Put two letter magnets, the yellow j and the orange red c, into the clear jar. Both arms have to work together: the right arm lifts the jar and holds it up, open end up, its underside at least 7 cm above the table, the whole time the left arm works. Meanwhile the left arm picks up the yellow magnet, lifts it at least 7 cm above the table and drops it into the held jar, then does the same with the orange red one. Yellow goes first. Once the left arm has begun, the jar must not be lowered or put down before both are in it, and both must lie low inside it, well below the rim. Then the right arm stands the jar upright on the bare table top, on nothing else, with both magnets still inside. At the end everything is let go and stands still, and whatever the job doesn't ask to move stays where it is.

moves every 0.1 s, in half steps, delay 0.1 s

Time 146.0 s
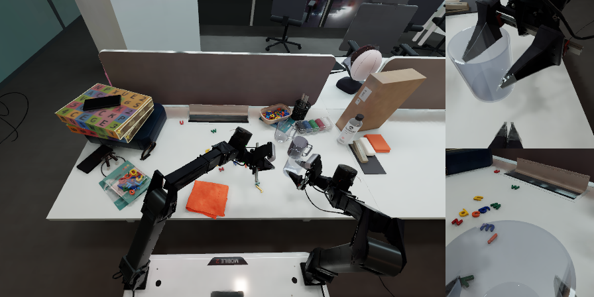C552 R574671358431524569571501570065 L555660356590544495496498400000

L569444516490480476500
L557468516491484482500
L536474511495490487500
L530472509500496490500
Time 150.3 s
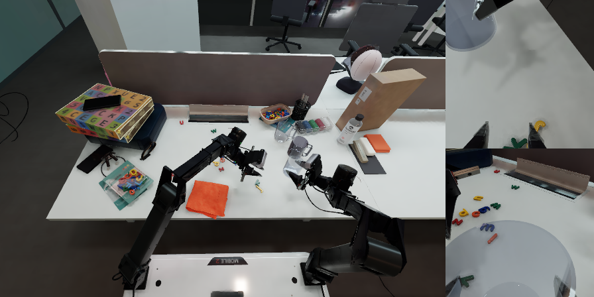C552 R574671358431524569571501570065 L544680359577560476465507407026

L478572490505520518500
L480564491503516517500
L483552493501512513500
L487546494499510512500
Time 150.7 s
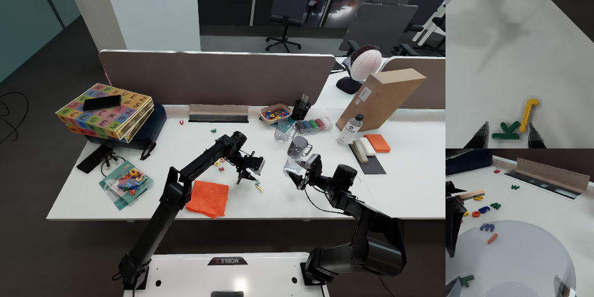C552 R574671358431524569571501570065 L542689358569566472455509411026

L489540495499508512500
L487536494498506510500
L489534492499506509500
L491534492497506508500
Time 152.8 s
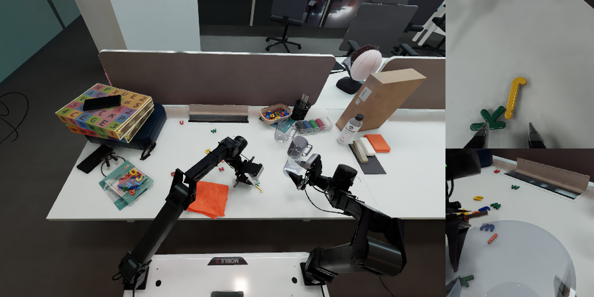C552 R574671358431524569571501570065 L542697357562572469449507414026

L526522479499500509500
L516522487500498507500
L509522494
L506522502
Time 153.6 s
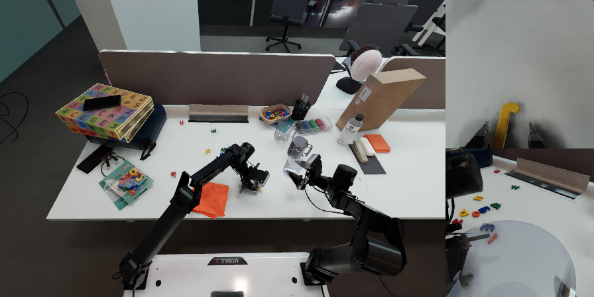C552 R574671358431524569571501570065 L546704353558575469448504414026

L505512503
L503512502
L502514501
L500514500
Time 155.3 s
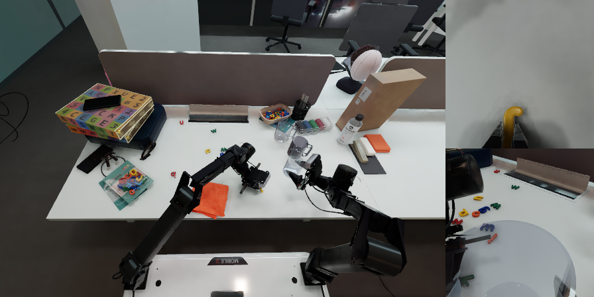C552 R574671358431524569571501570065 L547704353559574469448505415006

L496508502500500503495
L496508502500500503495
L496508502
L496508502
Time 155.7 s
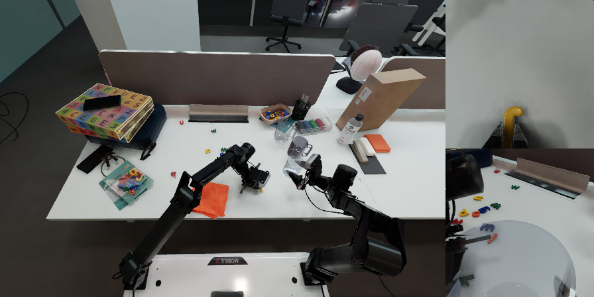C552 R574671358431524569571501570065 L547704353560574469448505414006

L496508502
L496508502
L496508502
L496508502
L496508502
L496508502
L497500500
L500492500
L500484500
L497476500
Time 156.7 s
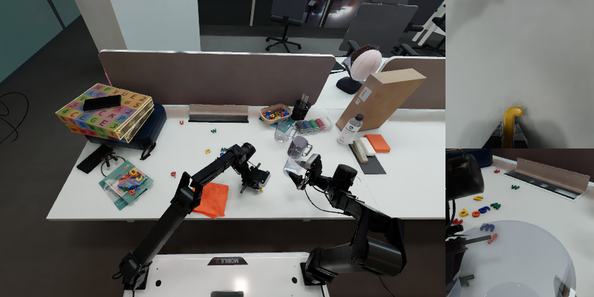C552 R574671358431524569571501570065 L547704353558575469448505415006

L498460499496494495495
L501444496494490488495
L504416498490484479495
L512388501492480470495
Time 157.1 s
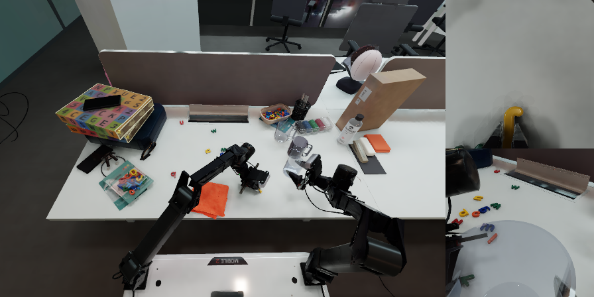C552 R574671358431524569571501570065 L545701352559576471454502411006

L519366501489474463495
L523358499489472460495
L527356499487474459495
L530358502486474461495
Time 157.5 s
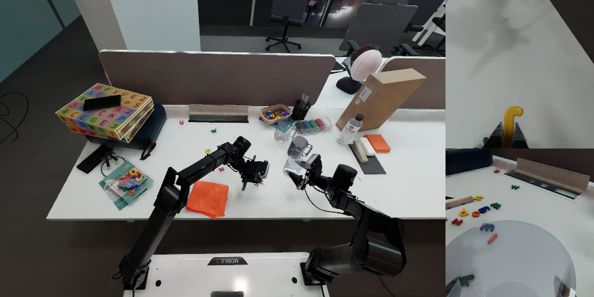C552 R574671358431524569571501570065 L546682353575564481472504404006

L538362502485474463495
L542364503486474461495
L558374504487476462495
L570382512489476463495
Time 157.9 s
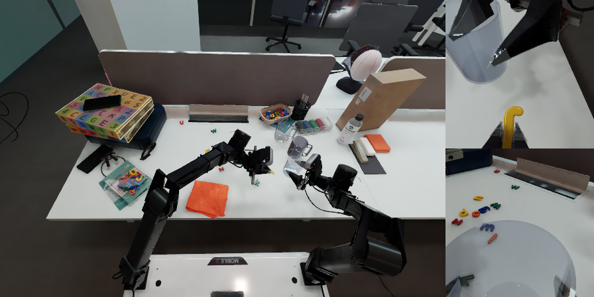C552 R574671358431524569571501570065 L552665355587548493492499400006

L575410515490478469495
L571434518492482473495
L559460514492488480495
L539464507496494485495
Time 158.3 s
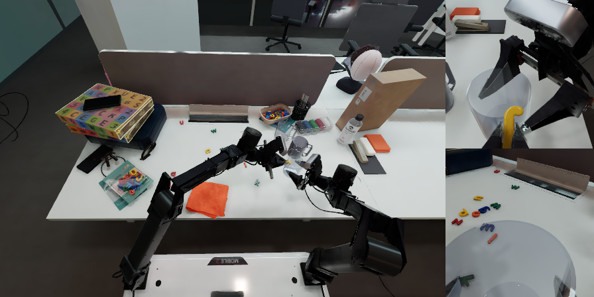C552 R574671358431524569571501570065 L565658359593537504506493400006

L531462505499500487495
L528466505502504490495
L528474502503504492495
L522480496502506494495
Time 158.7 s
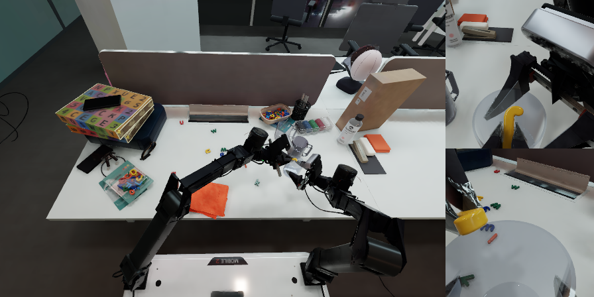C552 R574671358431524569571501570065 L570657362593535506509493401006

L519476494502506494495
R497498498 L516476494500506493495
L516478494500506493495
L515478496502506494495
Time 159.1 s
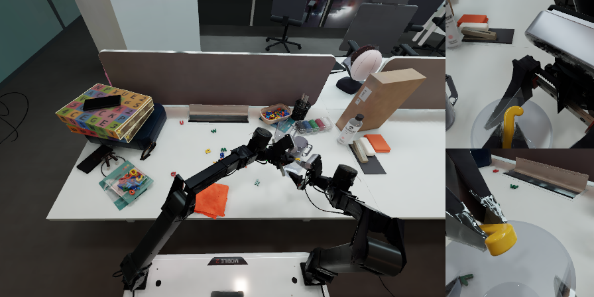C552 R574671358432524569571501570065 L573658362594535506509493401006

L513474495502506494495
L508472491502506494495
L504470491502506494495
L503468492503506492495
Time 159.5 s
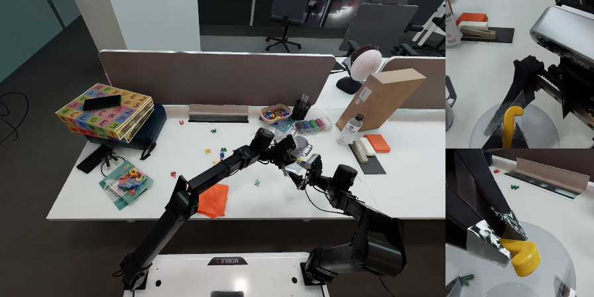C552 R574671358432524569571501570065 L575659363593535506509492401006

L501468491503506492495
L501470491503506492495
L501468491503506492495
L501470491503506492495
L502476494502504494495
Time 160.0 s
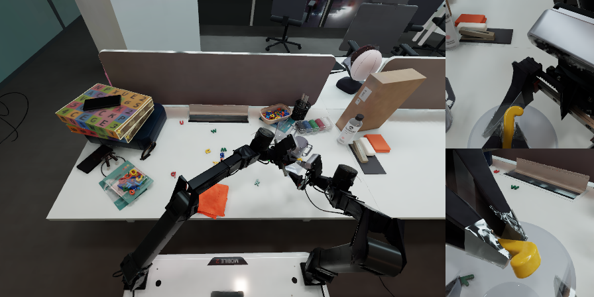C552 R574670358432524569571501570065 L575658362594534504507493401006

L500482497
L500486497
L498492499
L500496500
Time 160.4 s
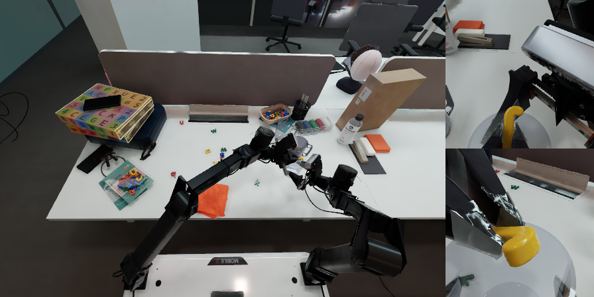C552 R574671358432524569571501570065 L575656362595532504506493400006

hold
hold
hold
hold
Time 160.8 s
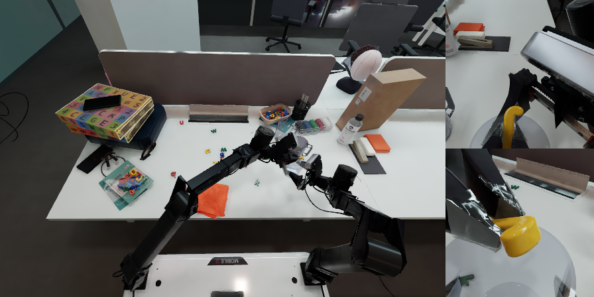C552 R574671358432524569571501570065 L575655362595532504506493400006

L500504500499500502517
L500504500499500502517
L500504500499500502512
L500506500
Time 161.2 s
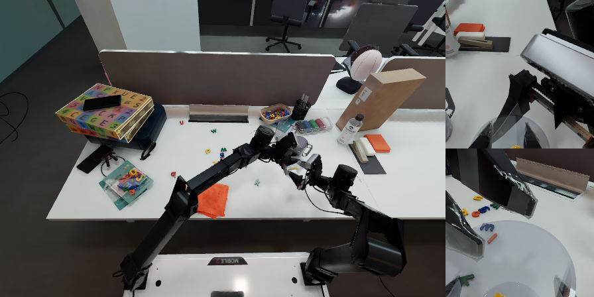C552 R574671358432524569571501570065 L575655362595532504506493400022

L500506500
L500506500
L500504500
L473500503
L447494507
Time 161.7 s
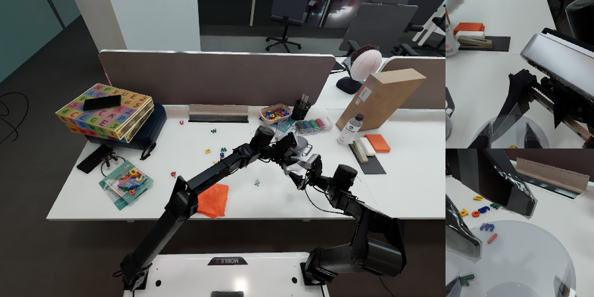C552 R574671358432524569571501570065 L574657361594533503506492401022

L429482519
L426470526507498493500
L431480522506500495500
L436492521499490504500
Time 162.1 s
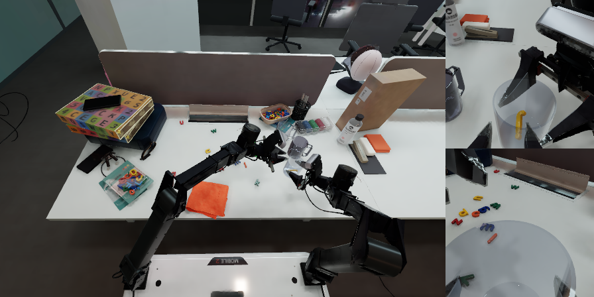C552 R574671358432524569571501570065 L560656365594533504508491401022

L436498521493480510500
L436502526489472516500
L437508527485468519500
L436518529484464520517
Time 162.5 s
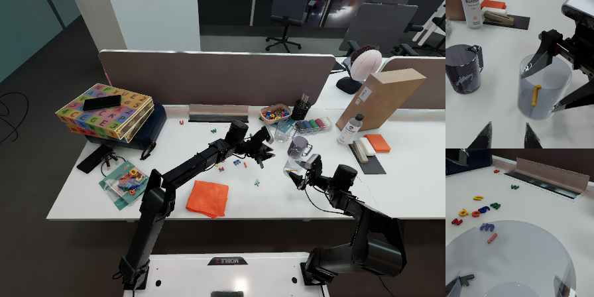C552 R574671358432524569571501570065 L548656369590542515523486404022

L435520530482464522517
L436522529482464522509
L435524528481466521500
L436526526482466519500
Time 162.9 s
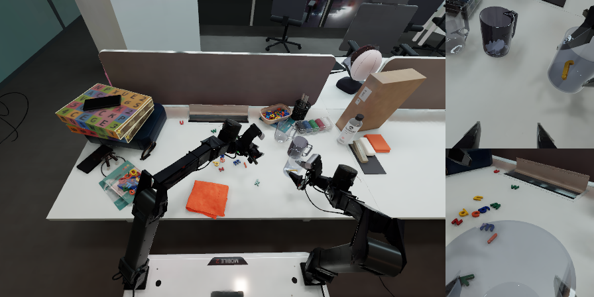C552 R574671358432524569571501570065 L536661374578556527545480413038

L437530524484464520500
L438530525484464520500
L440530524482464522500
L438532525482464522500
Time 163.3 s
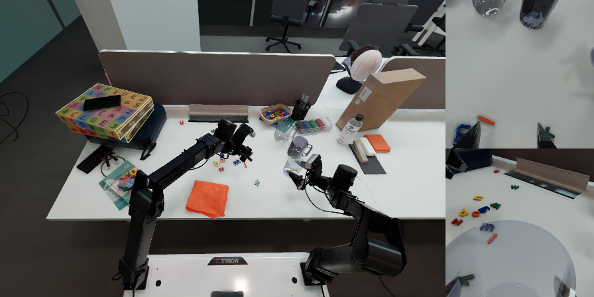C552 R574671358432524569571501570065 L525666378564568536565478427038

L440538524482464522500
L441548522480466522500
L442550520481466523500
L445550520482464522500
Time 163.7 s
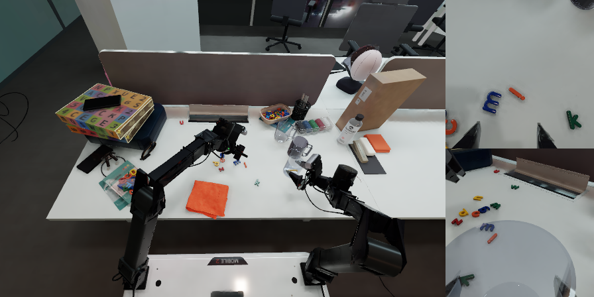C552 R574671358432524569571501570065 L514673381546580539581480444038

L446552518482464522500
L447554517482464522500
L451554515482466522500
L465536508487476515500
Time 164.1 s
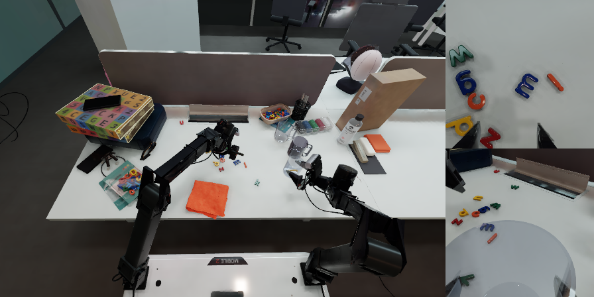C552 R574671358432524569571501570065 L506682384527589537593487465038

L473534503490480515500
L477532506491480513500
L475538504490480515500
L480530501492484511500
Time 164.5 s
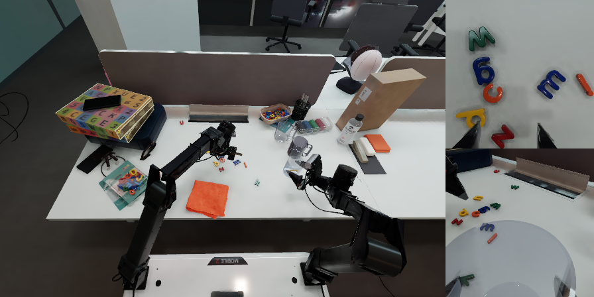C552 R574671358432524569571501570065 L502688385517593534597491476038

L483522500495486511500
L487518501496488509500
L488520499496488509500
L488520499494490508500
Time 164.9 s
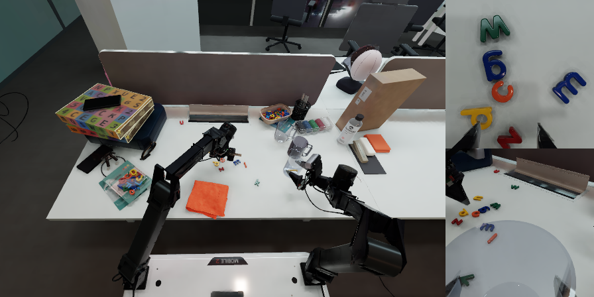C552 R574671358432524569571501570065 L501692385511594532598494483038

L490518500494490508500
L488518499496490509500
L490516498496492509500
L491508499498496506500
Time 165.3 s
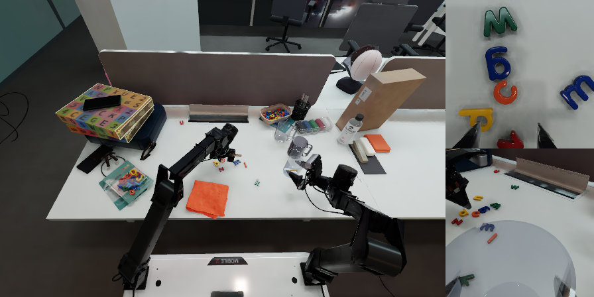C552 R574671358432524569571501570065 L500694385507595530599497488038

L492504497
L492502497
L494498498
L494496501
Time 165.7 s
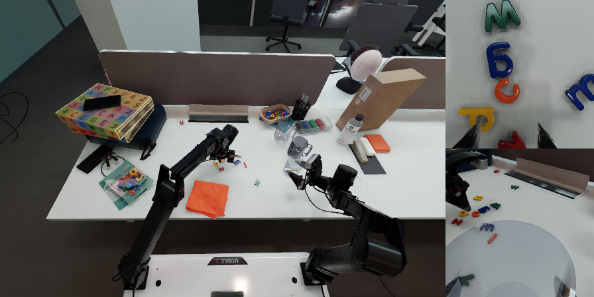C552 R574671358432524569571501570065 L500695384506596529599497488038

L494496501
L497496500
L499496502
hold
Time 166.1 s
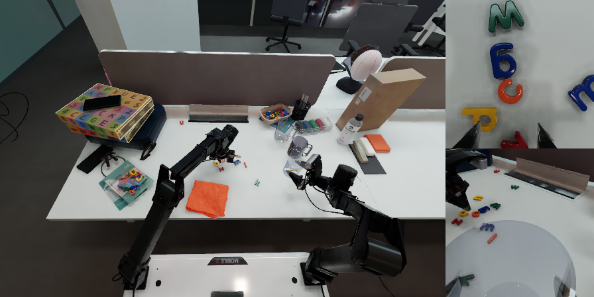C552 R574671358432524569571501570065 L499695385505596529599498489038

hold
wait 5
L501508506503500500506
L501518513506500499506
L502528518508500499500
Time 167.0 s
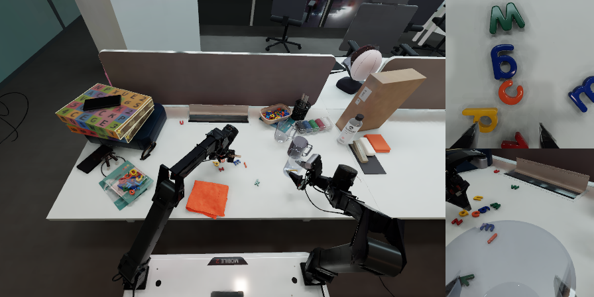C552 R574671358432524569571501570065 L499696385505595530599499489044

L504532522511500498500
L503530519511500498500
L501528516508502499500
L502522511506502499500
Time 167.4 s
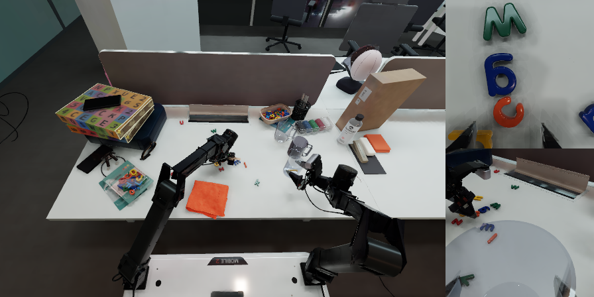C552 R574671358432524569571501570065 L500703387505594534599499489044

L500518510
L500514507
L499512504
L499510502
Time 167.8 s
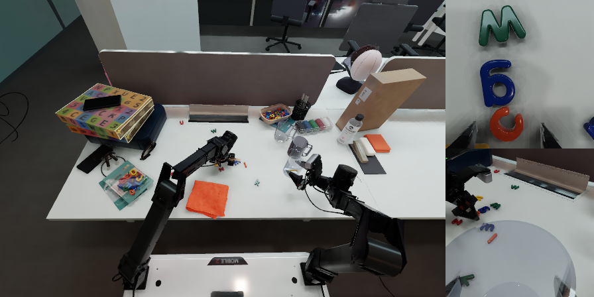C552 R574671358432524569571501570065 L500704388506593536599498489044

L499510502
L497510500500502500460
L497510500499502502460
L497510498499500502472
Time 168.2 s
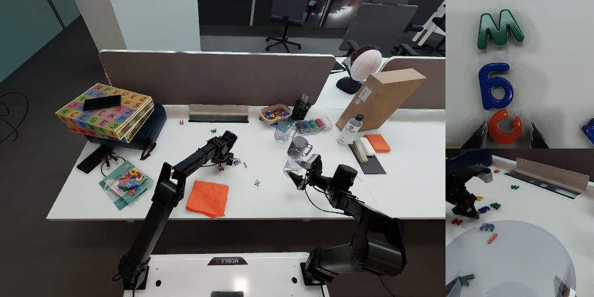C552 R574671358432524569571501570065 L500704389506593537599498489022

L497510498497500500479
L498510499499500502479
L498510499497500500479
L498504499
L498500499
L498492496
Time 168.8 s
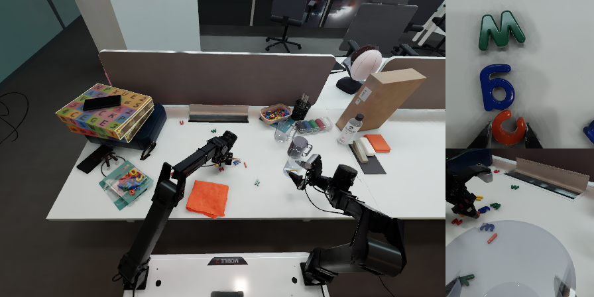C552 R574671358432524569571501570065 L500704389506593537599498489022

L498482496
L500470497502506497490
L504460498507512493490
L508438499512520486490
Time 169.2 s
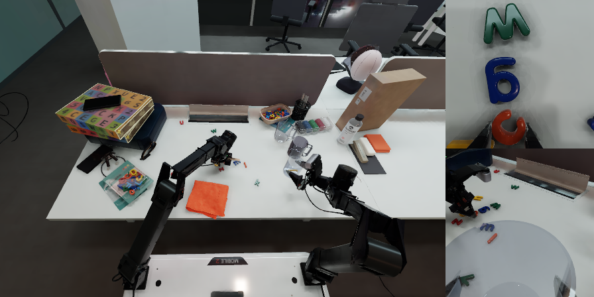C552 R574671358432524569571501570065 L499703387506594535599498486022

L513420502517526483490
L519410501519530479490
L524406497520534478490
L530406492522536476490
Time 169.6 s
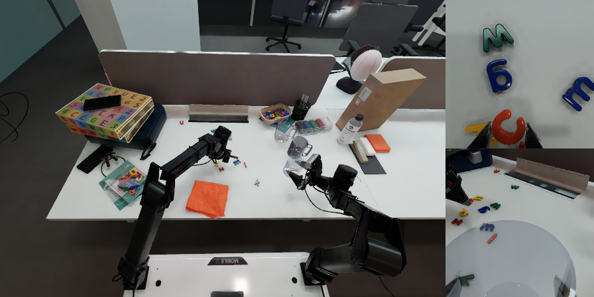C552 R574671358432524569571501570065 L500690387522589540595490469022

L536406491522536476490
L542408488520536478490
L547412484520536478490
L554416479520538478490
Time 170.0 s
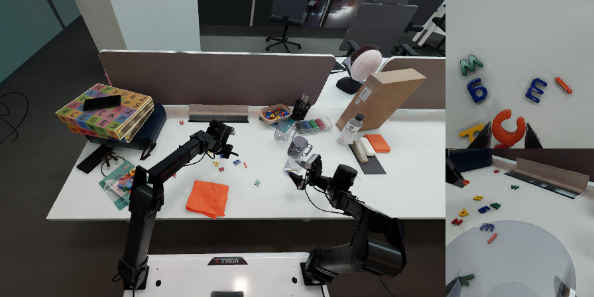C552 R574671358432524569571501570065 L506676385542580542584483449022

L559418478522538476490
L567424474522538476490
L571428471522536476490
L574434471520536478490
